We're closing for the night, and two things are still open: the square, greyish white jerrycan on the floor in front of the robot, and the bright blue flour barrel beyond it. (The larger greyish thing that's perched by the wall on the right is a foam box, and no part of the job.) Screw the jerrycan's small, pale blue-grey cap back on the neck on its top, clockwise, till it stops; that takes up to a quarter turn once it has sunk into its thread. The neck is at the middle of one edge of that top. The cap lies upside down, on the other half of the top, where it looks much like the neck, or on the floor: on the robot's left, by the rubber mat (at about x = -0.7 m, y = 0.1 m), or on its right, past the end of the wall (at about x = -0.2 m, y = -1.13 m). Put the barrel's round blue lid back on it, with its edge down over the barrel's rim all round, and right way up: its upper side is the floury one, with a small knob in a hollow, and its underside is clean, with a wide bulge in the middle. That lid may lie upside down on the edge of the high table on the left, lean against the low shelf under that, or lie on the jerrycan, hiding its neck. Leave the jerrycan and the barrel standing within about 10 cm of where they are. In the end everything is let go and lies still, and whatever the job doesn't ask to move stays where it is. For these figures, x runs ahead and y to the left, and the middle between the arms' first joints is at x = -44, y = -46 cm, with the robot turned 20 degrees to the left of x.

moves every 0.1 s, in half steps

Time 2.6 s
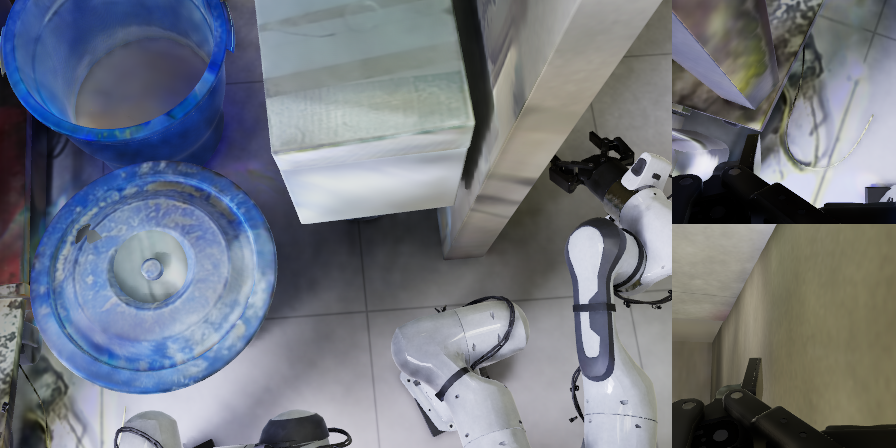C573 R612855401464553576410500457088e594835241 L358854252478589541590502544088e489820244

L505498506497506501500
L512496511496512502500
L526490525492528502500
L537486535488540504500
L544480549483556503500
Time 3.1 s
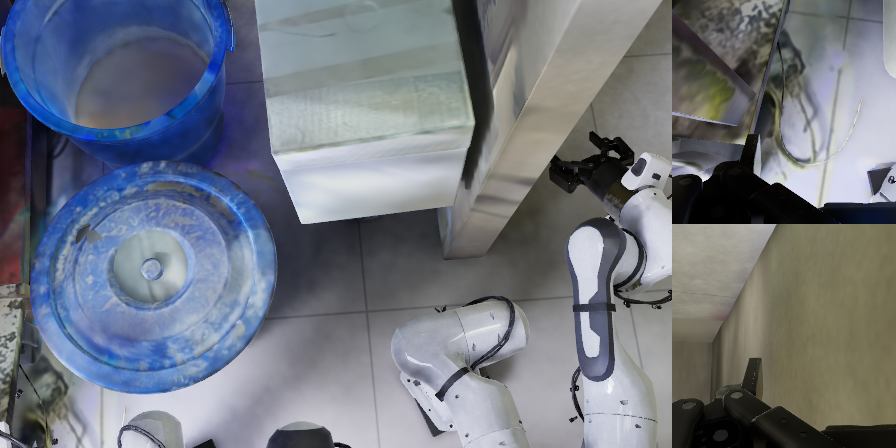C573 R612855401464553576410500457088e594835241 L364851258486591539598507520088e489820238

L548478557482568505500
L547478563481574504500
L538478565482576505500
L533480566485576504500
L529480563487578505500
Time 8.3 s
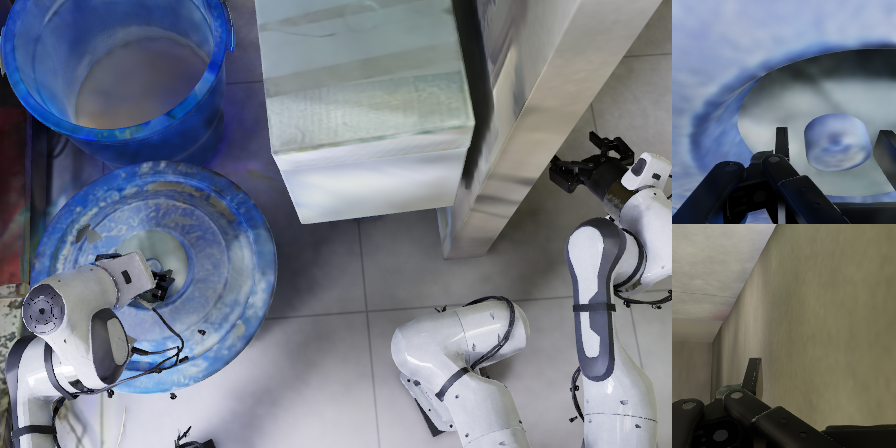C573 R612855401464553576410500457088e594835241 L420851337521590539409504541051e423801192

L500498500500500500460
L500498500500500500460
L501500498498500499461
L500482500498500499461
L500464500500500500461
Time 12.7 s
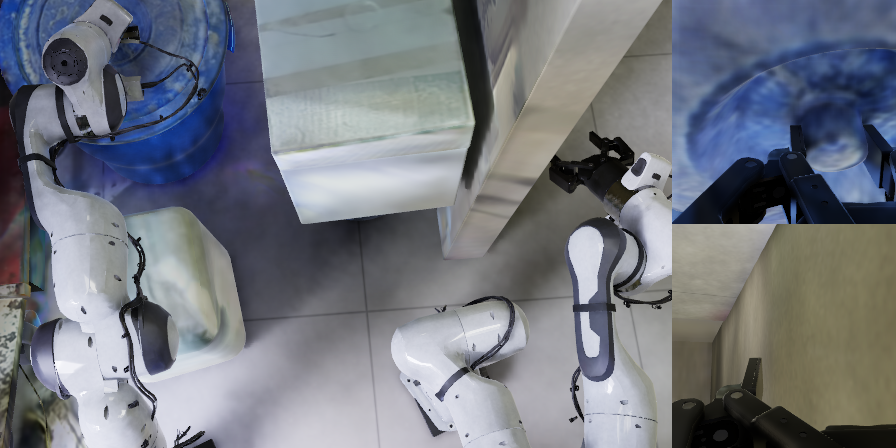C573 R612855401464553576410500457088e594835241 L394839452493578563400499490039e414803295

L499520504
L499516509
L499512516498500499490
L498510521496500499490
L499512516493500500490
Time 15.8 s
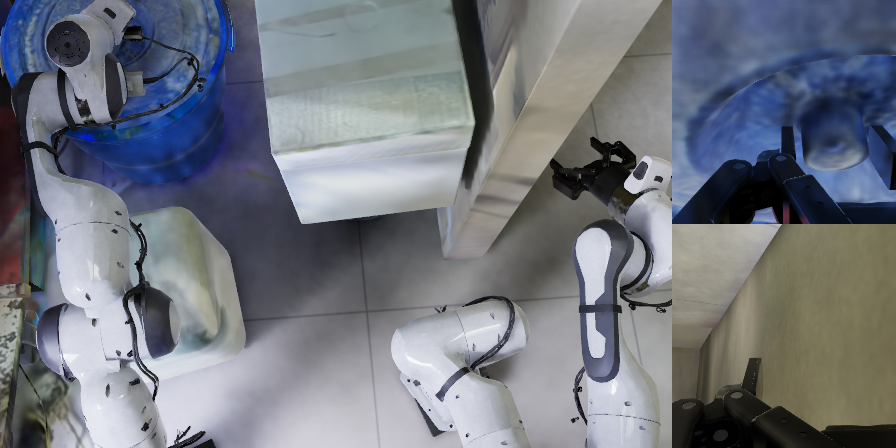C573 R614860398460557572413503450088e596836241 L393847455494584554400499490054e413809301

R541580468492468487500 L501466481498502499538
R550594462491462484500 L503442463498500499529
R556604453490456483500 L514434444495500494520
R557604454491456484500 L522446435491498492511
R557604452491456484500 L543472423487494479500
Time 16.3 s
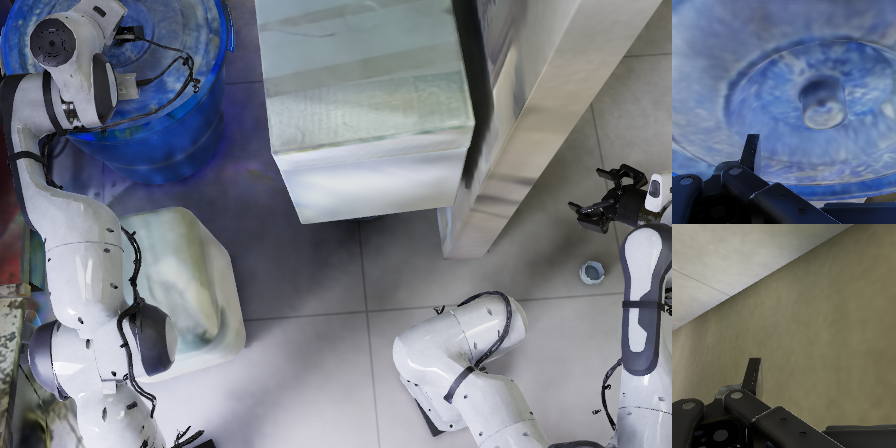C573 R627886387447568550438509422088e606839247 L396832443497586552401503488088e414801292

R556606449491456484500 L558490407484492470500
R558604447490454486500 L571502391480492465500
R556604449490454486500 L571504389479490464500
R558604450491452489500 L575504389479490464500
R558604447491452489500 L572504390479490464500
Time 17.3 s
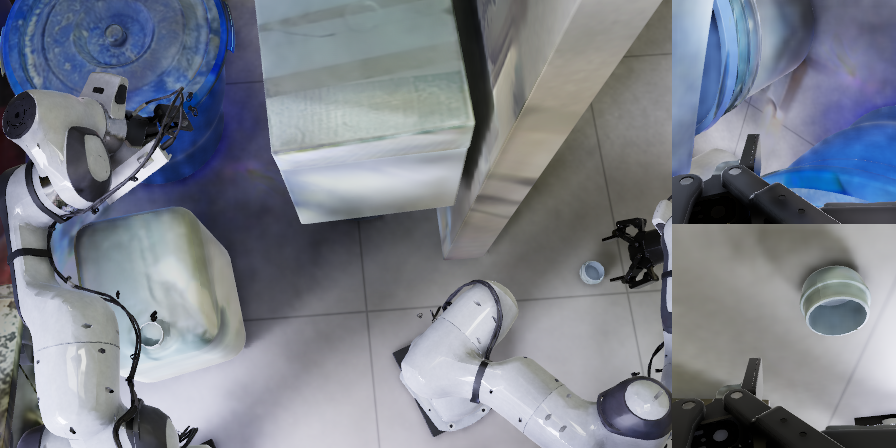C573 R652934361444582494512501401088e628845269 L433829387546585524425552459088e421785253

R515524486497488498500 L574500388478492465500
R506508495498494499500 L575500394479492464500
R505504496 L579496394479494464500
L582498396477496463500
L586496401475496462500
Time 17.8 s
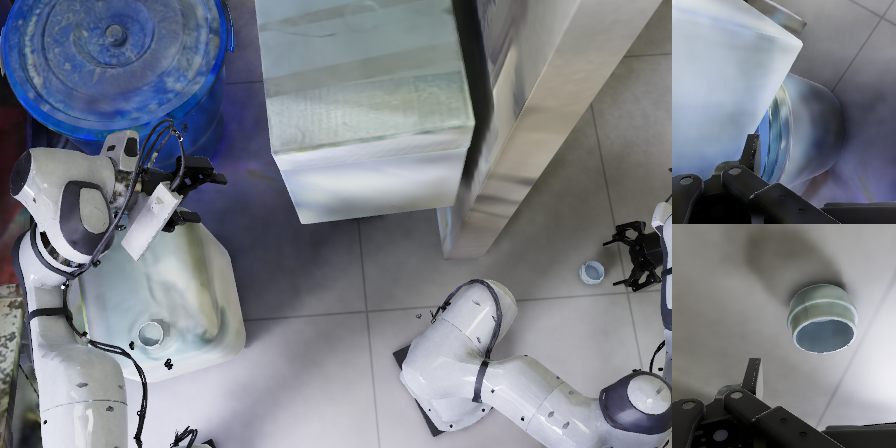C573 R654936359444583491516500401088e629845270 L450828362568572512445562444088e425784235

L595496410474496463500
L600496413473498462500
L603494423471498464500
L600496430470498465500
L586496445476500472500
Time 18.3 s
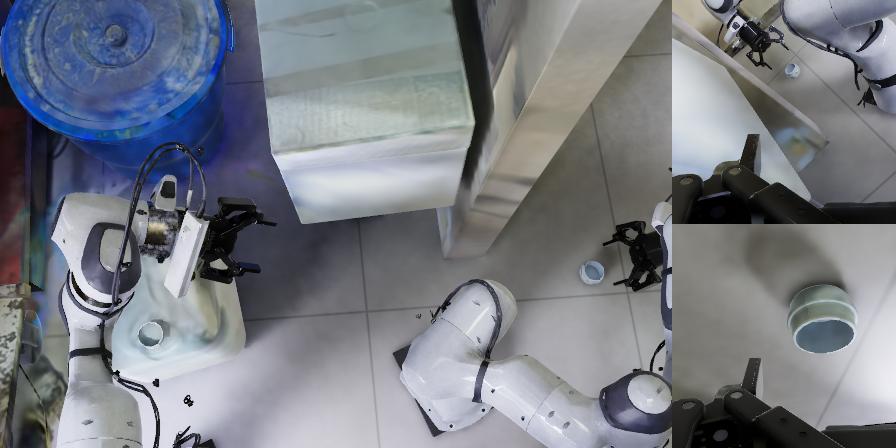C573 R654936360445583490516500401088e629845270 L478826339589545498468559426088e427787221

L572496457480500477500
L546498475486500485500
L533498484491502492500
L513498495
L507498497
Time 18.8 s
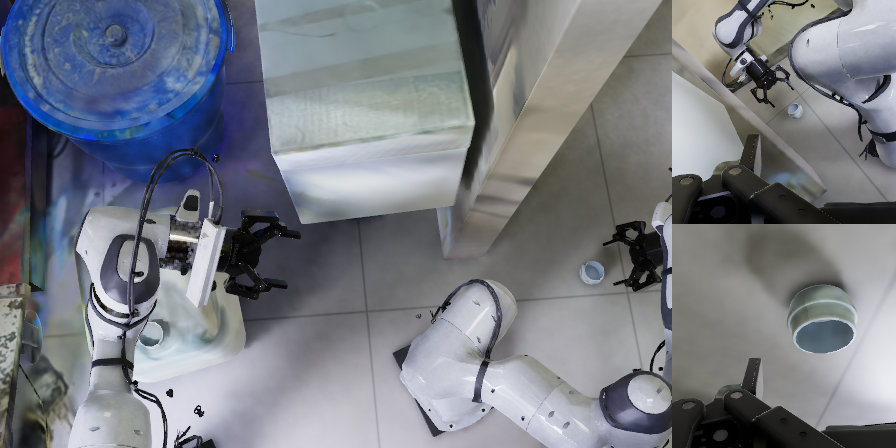C573 R654936360445583490516500401088e629845270 L487826334593536494474554420088e427788218

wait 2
R497504501
R496510499
R491522499
R487532498
R484536499
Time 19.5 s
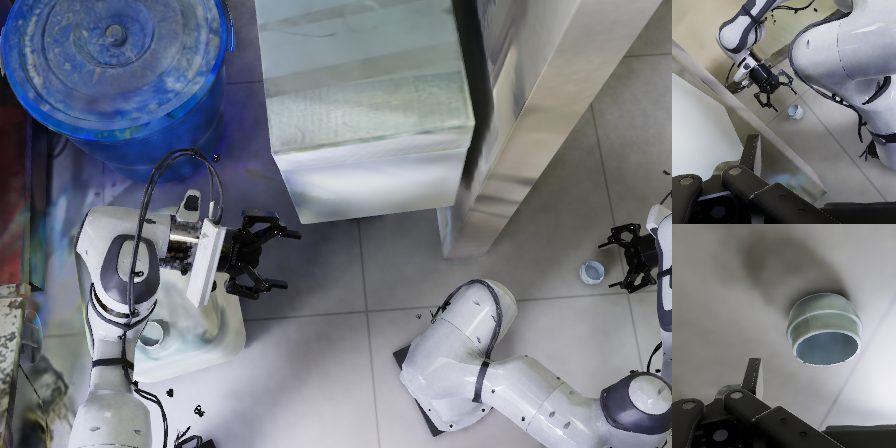C573 R652941359444582490517499401088e629847270 L487825333593536494474554420088e427788218

R484536499
R487534498
R487532498
R491524499
R493514500
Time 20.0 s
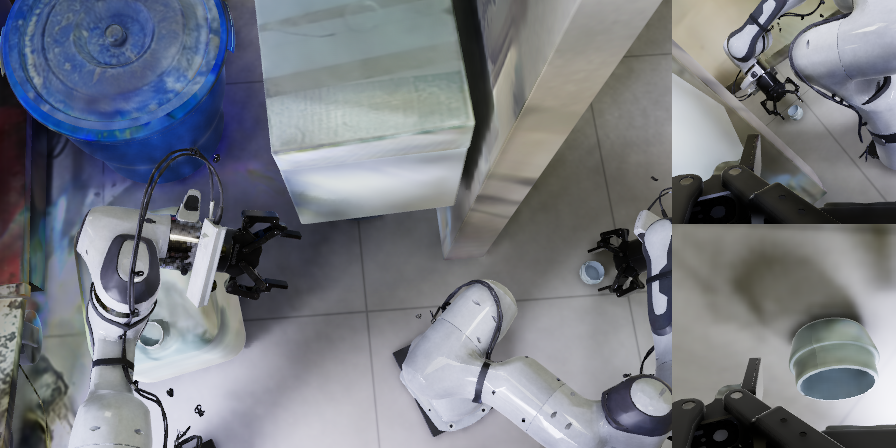C573 R649948359444582490517500401088e629850269 L487826333593536494474554420088e427788218

R497506501
hold
hold
hold
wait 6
R500500500500500500460
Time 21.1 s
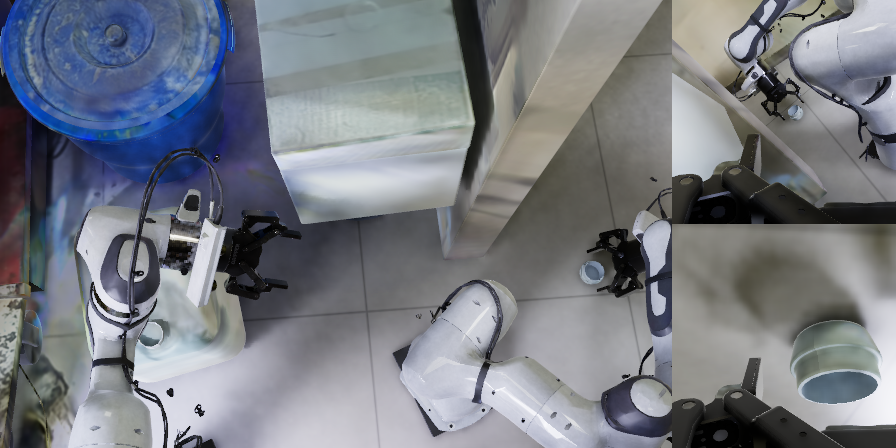C573 R649949359444583491516500401088e629850269 L487825333593536494474554420088e427788218

R500500500500500500460
R500500500500500500460
R500500500500500500460
R500500500500500500460
R500500500500500500460
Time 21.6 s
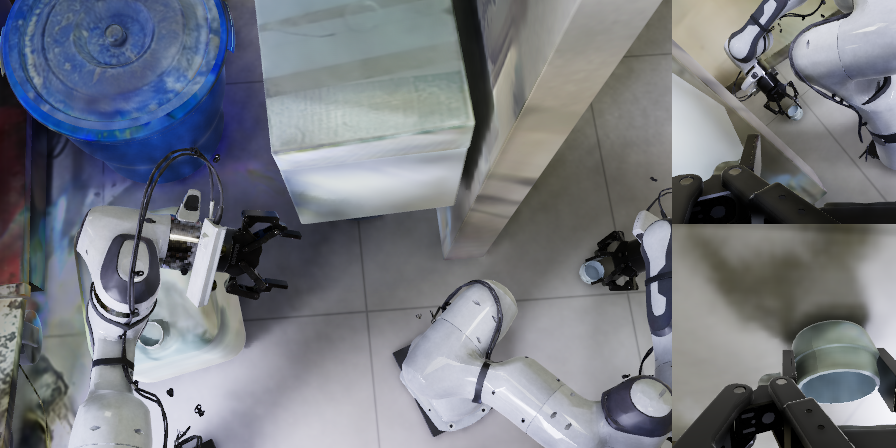C573 R649949359445583491516500401050e629850269 L487825333593536494474554420088e427788218

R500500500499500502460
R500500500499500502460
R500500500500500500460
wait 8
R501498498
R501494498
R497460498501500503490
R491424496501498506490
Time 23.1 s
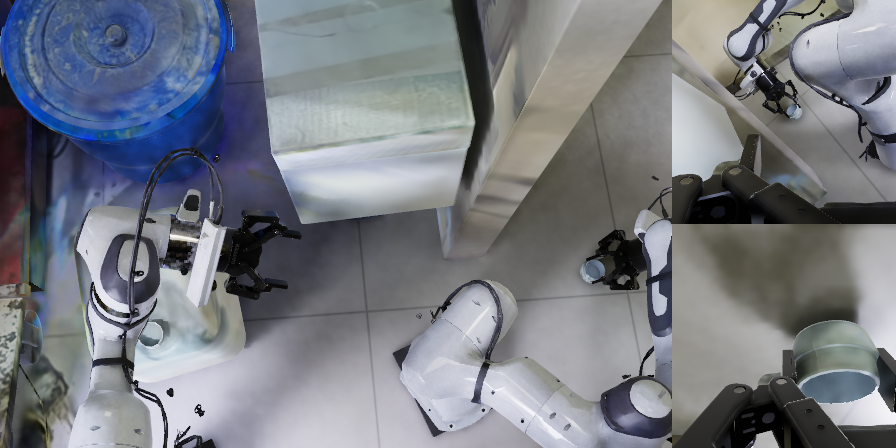C573 R648945359444582491516501401050e628849268 L487825333593536494474554420088e427788218

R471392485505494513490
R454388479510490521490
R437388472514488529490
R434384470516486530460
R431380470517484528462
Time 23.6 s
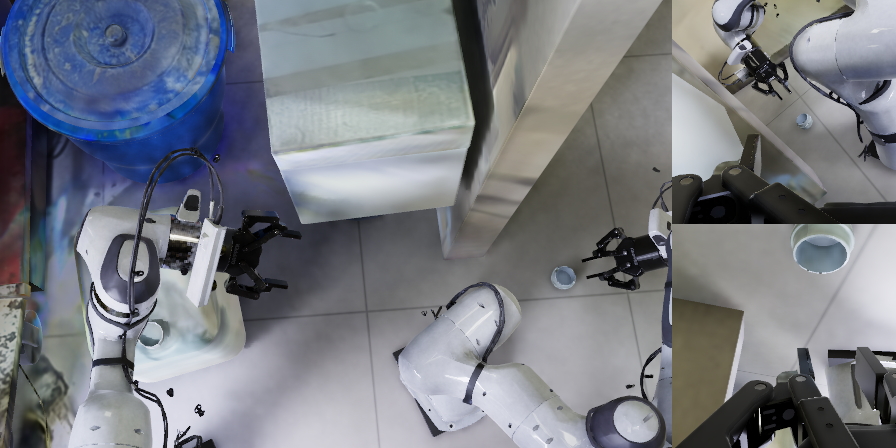C573 R637919354430572493524514404032e622843261 L487825333593536494474554420088e427788218

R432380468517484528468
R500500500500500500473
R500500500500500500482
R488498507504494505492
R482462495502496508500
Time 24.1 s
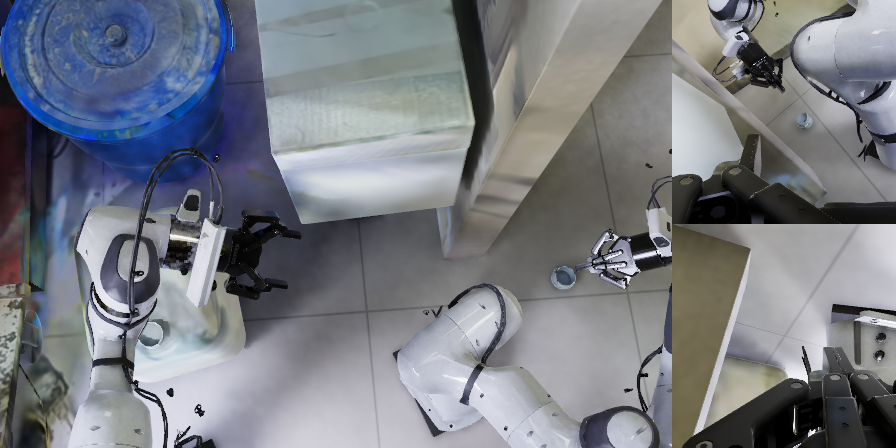C573 R629907351424565492529522407001e620844258 L487825333593536494474554420088e427788218

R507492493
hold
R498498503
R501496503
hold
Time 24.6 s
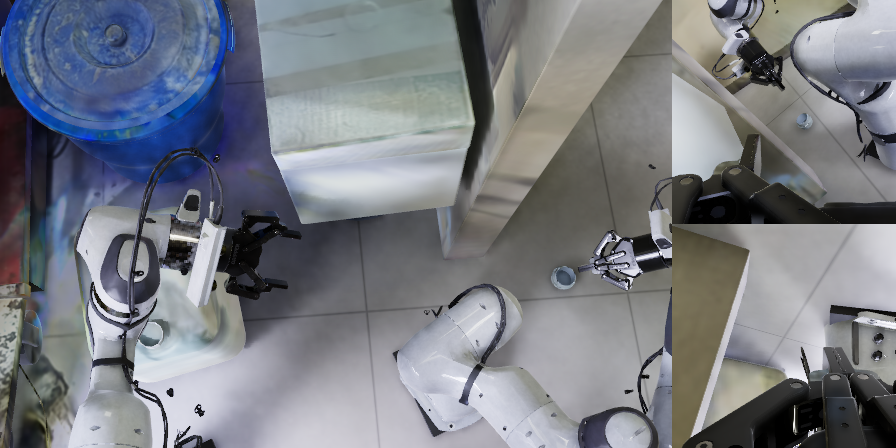C573 R630907351424565492529522407001e620843258 L487825333593536494474554420088e427788218

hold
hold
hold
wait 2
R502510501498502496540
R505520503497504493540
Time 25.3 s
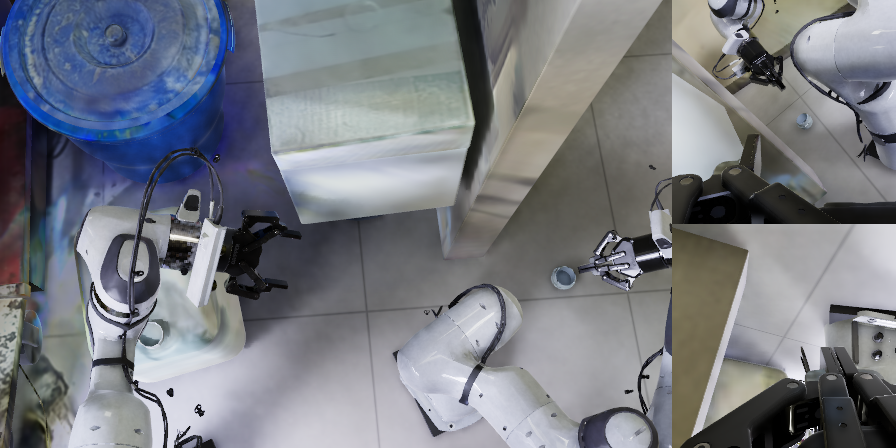C573 R630907351424565492528521406004e620843258 L487825333593536494474554420088e427788218

R512548511493508486540
R515568513489510480540
R519580515489512478540
R522582517488512475540
R524578514490512476540
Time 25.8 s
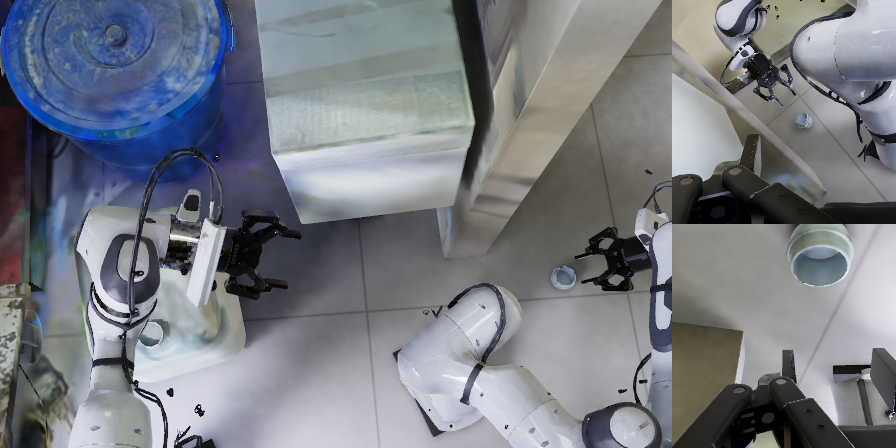C573 R635923354435576493521509403051e620843259 L487825333593536494474554420088e427788218

R520574513489510478537
R515552510491508484528
R510534507495504489519
R504514501499502494510
R502506497
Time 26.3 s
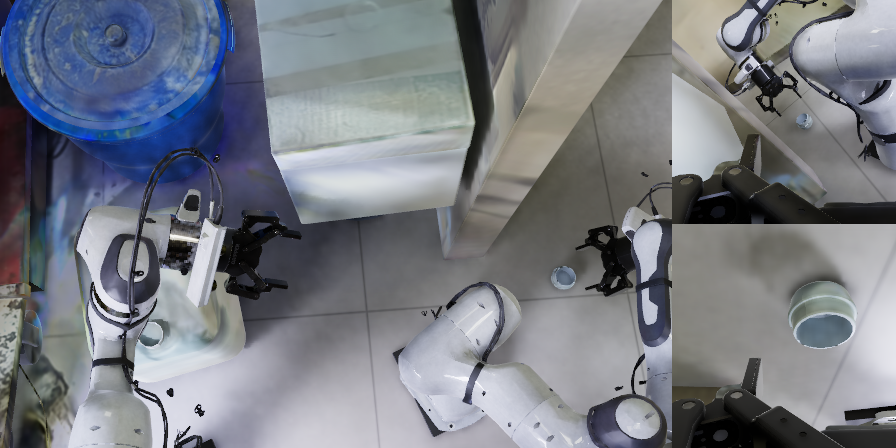C573 R638935357444583491516500401088e622843261 L487825333593536494474554420088e427788218

R501502496
hold
hold
hold
hold
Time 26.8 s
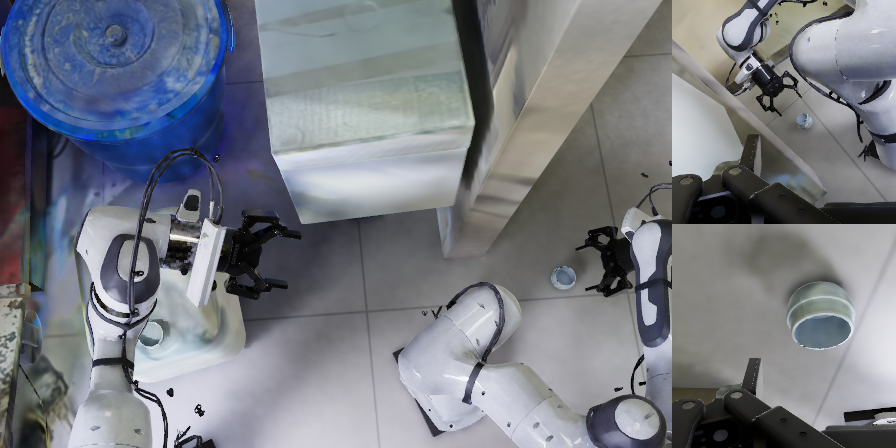C573 R638935356445583491516500401088e622843261 L487825333593536494474554420088e427788218

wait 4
R499504502
R497508501
R493518500
R491526499
R490532500
R489532502
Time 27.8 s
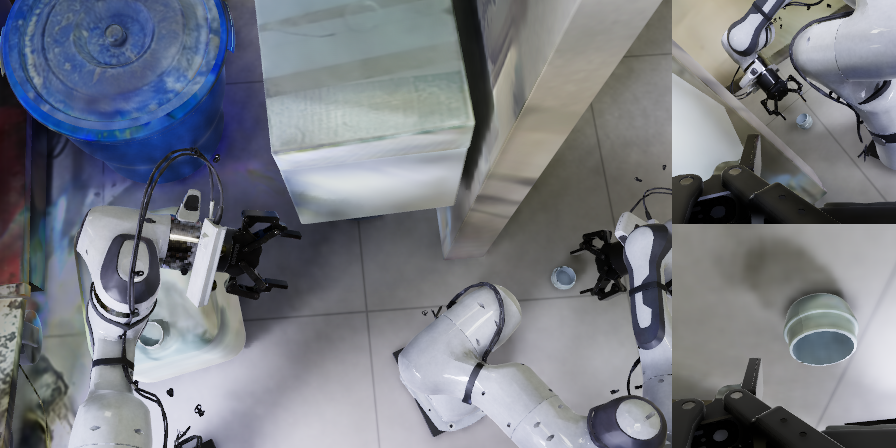C573 R636940355445583491516500401088e622844260 L487826333593536494474554420088e427788218

R486532503
R487532501
R489530502
R490528500
R492520502
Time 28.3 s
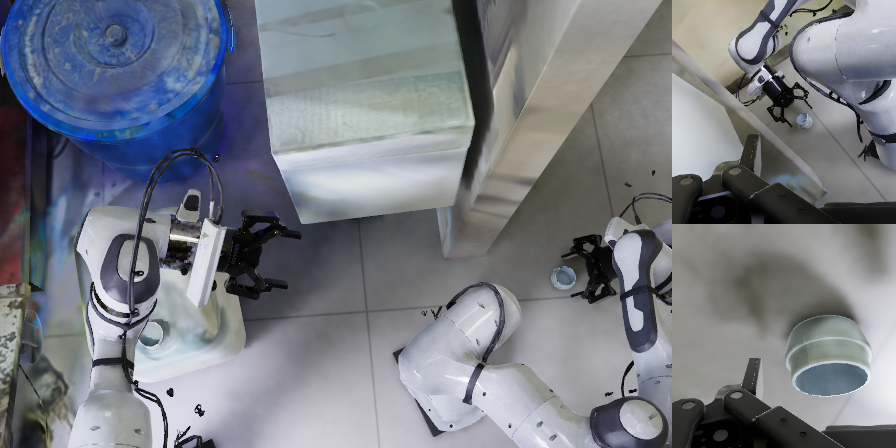C573 R633948355445583491516500401088e623847260 L487826333593536494474554420088e427788218

R495514504
R499506504
hold
hold
hold
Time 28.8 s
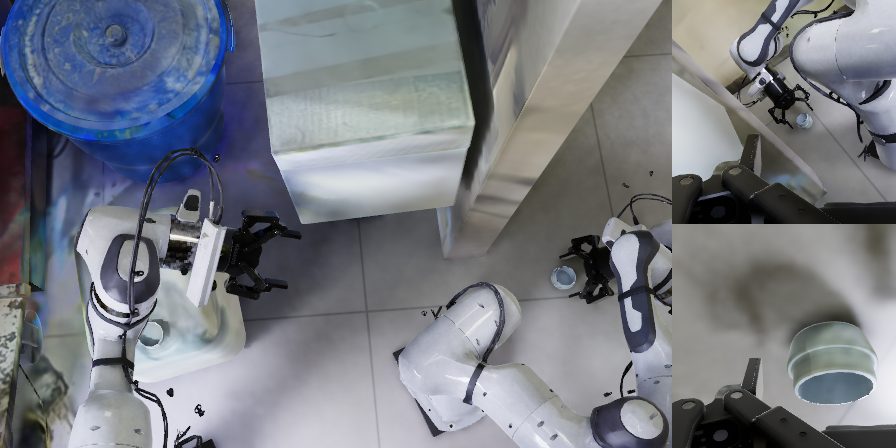C573 R632949355445583492516500401088e623848260 L487826333593536494474554420088e427788218

hold
hold
hold
hold
R498500499500500500460
R500500500500500500460
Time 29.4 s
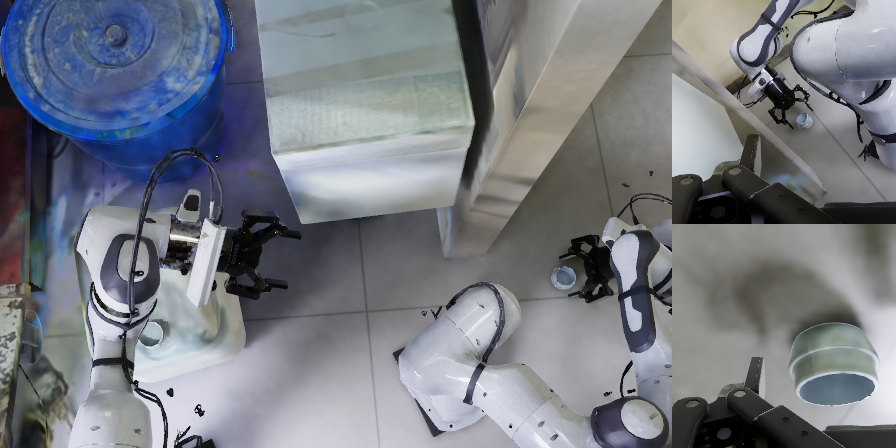C573 R632949355445583491516500401080e623848260 L487826333593536494474554420088e427788218

R500498500500500500460
R500498500500500500460
R500498500500500500460
R500500500500500500460
R498500499500500500460
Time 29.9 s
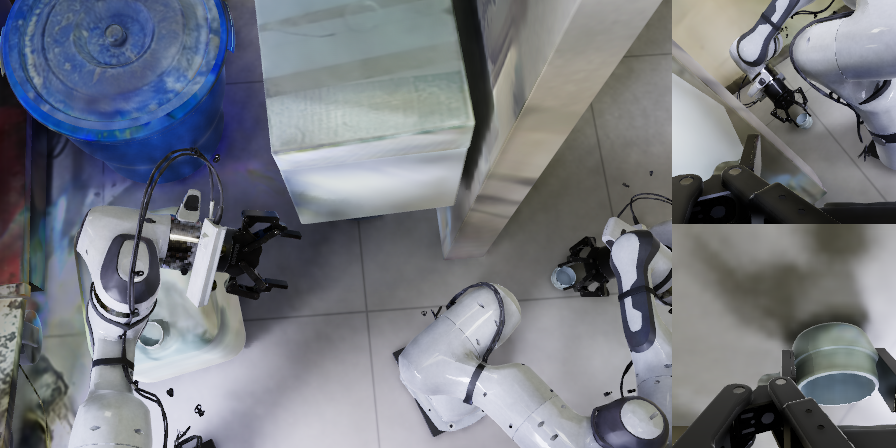C573 R632949356445583491516500401051e623848260 L487826333593536494474554420088e427788218

R498500499500500500460
R500500500500500500460
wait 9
R500498500
R498468499
R497436498501500503490
R481402489502494511490
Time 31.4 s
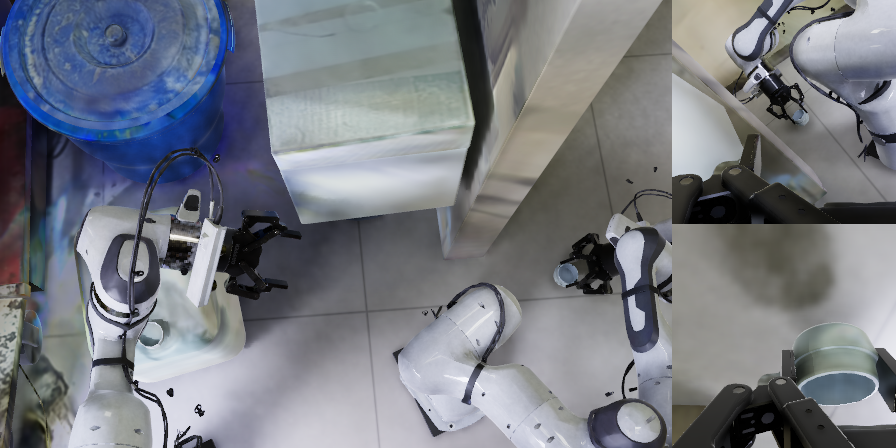C573 R632943356444583492516501401051e622846259 L487826333593536494474554420088e427788218

R468394483505490518490
R454388479509488526490
R448384474514486529490
R445380470516484530490
R444382472517484528490
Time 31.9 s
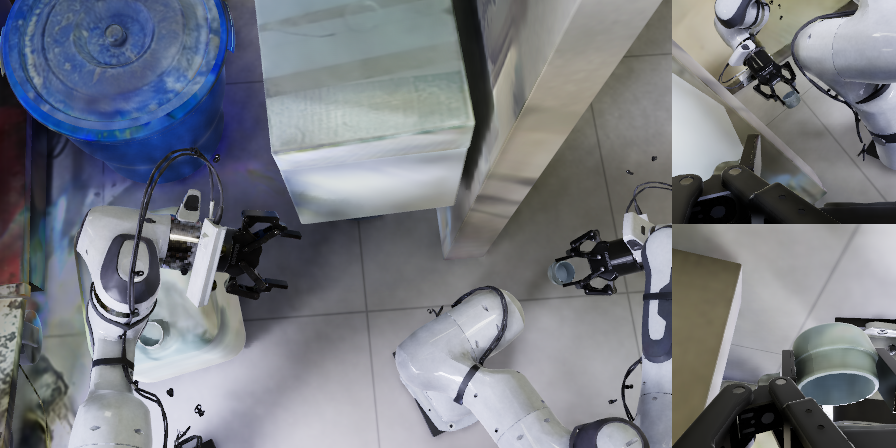C573 R620911350427568492527518405051e615842253 L487826333593536494474554420088e427788218

R446384473517482528490
R447382471518482527490
R449382468520482528490 L512500496497500498500
R449382468521482526490 L522498493492500494500
R449384465521480526490 L558496482481500485500
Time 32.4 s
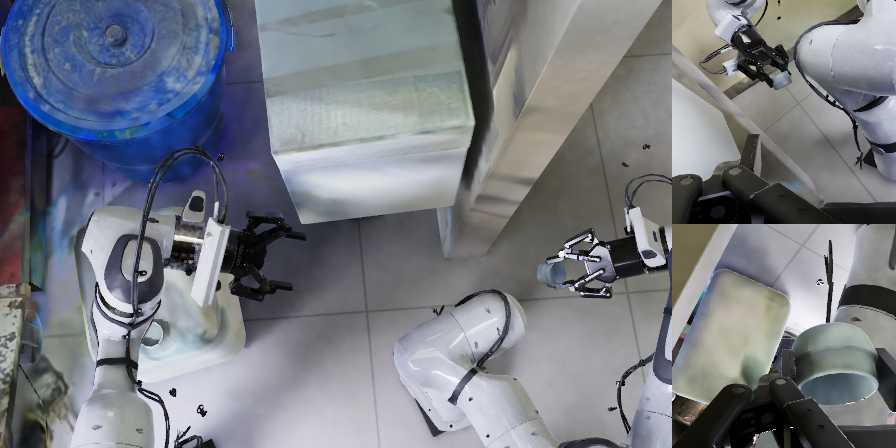C573 R606880342414549489535543416051e610845247 L491825332594533492475551418088e427788219

R449384465522478525490 L585494475472500476500
R451382465522478525490 L613494468466500472500
R453384463525480524490 L621492471460498470500
R453384459525478524490e488494492 L627490473457502471500
R452386457525478524490e487486494 L628492478456504472500
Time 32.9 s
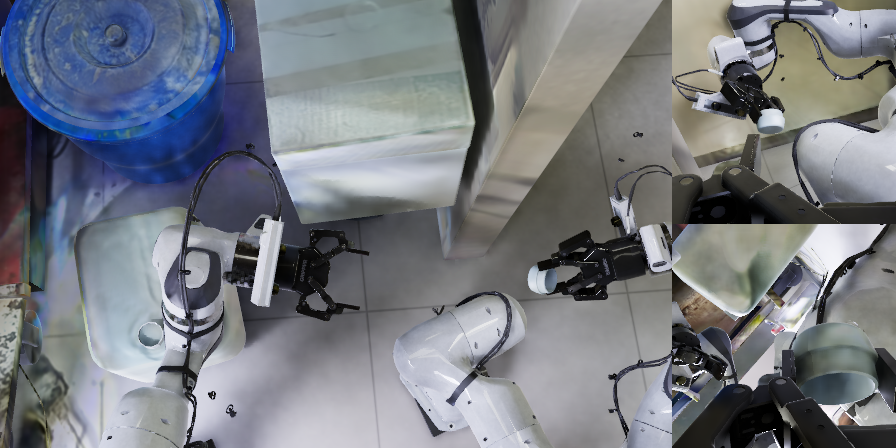C573 R593850332408532480537568437051e608848245 L520823324598504483482524405088e427787223

R452384457524476521490 L628488485456506472500
R452384457524476521490 L629486488457506474500
R455388455523476523490 L627486492456508475500
R459394458523478523490 L623486497456508475500
R466412465519482518490e494484501 L602490499466506479500
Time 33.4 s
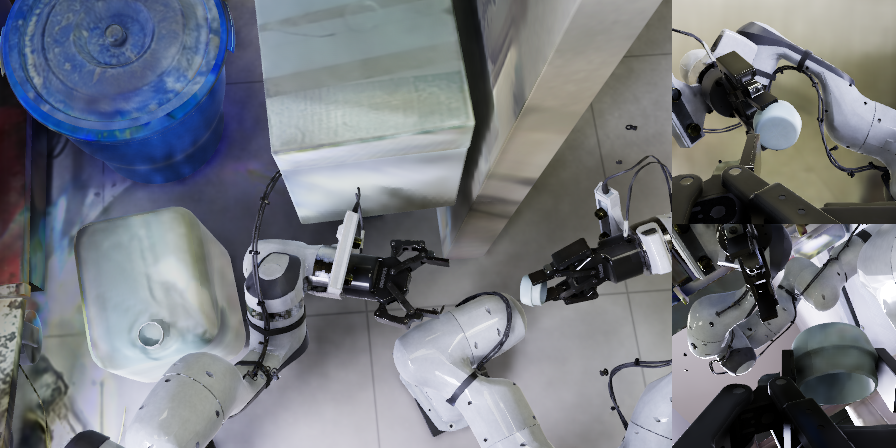C573 R582821321408520467532587462051e607846245 L552820320594473479476490403088e431785242

R471426471515484513490e492478502 L583492498471504485500
R482454480510490510490 L550492500480502491500
R487470487505494506490 L533496501487500494500
R497488493 L513500502
R499496497 L504500501
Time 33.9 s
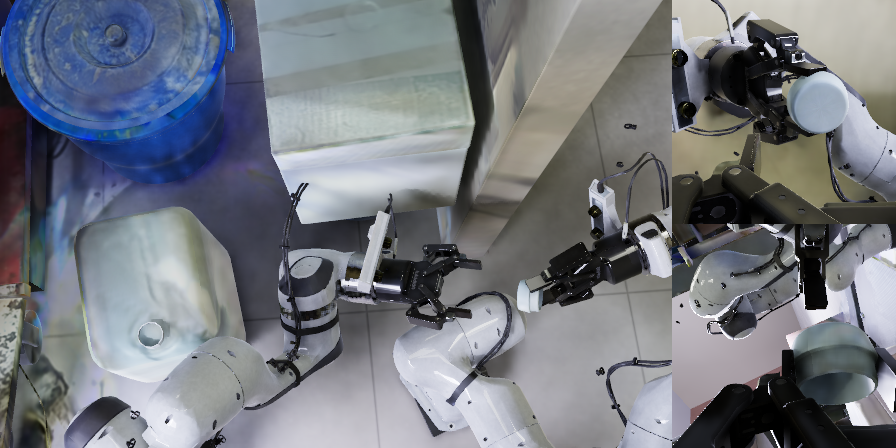C573 R579812317409517462529591471051e606844245 L563818320592464482473479406088e433785251

hold
hold
hold
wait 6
L508498498
L517494497
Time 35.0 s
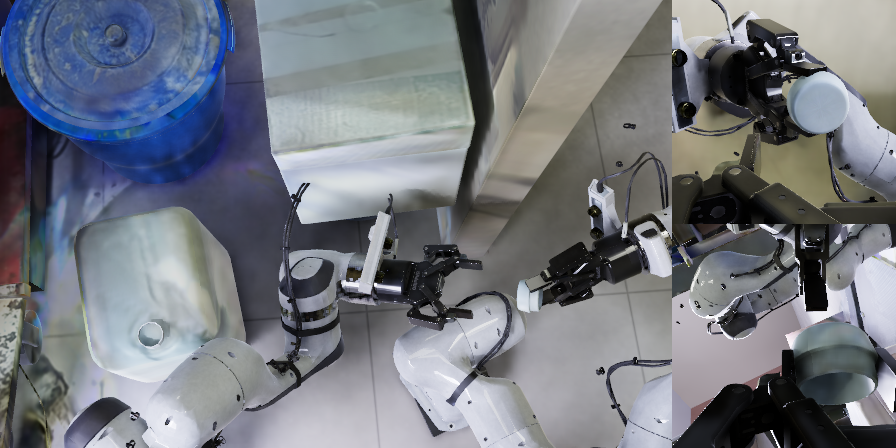C573 R578812317409517462529591470051e606844245 L563818320592465482474479406088e433785250

L539484495
L554478495
L557478495
L549482495
Re496490499 L538486497
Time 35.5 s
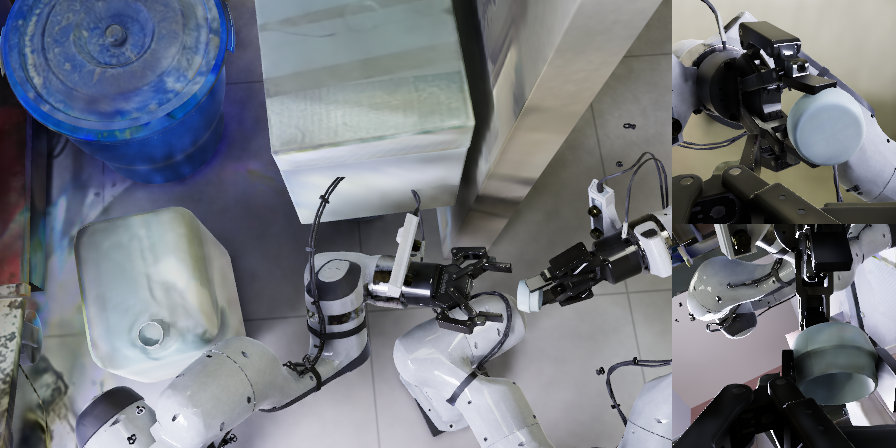C573 R579812317409517462529591470051e606844245 L575813317592465482474479406088e436786253

Re496490499 L533488498
L520492499500502500460
L513496502500502500460
L506500502500502500460
L503500502500500500460
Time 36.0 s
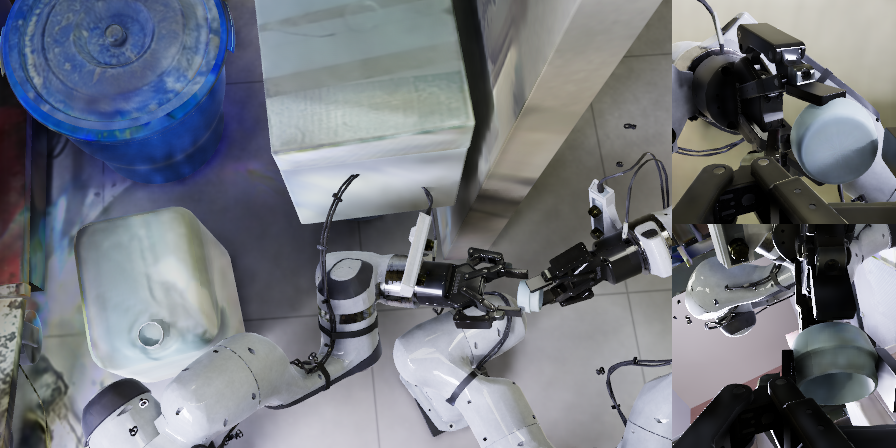C573 R579812317409517462529591470051e606843245 L579812317592464482473479406060e437787256

L502500501500500500460
L502500501500500500460
R497500498500500500537 L502500501499500502460
R497500498500500500537 L501500503499500502460
R497500498500500500537 L501500503499500502460
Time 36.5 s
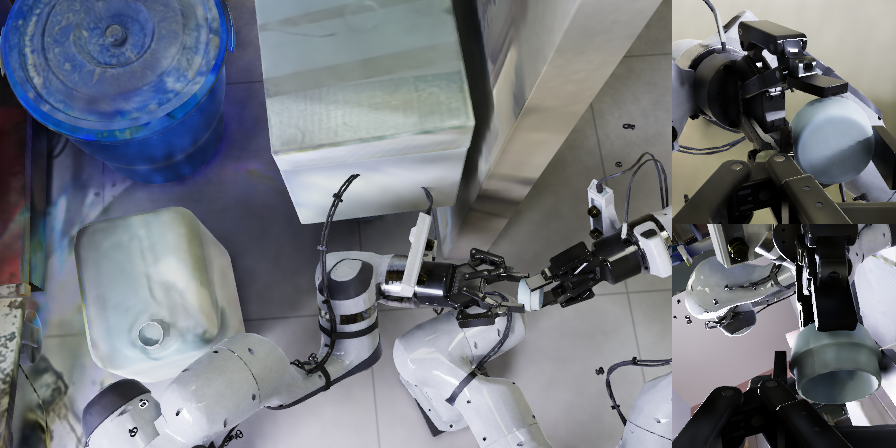C573 R578812316409517462529591470064e606842245 L579812317592465482473478406051e437787256

R501500503500500500529
R502498504500500500519
R502500504500500500510
hold
hold
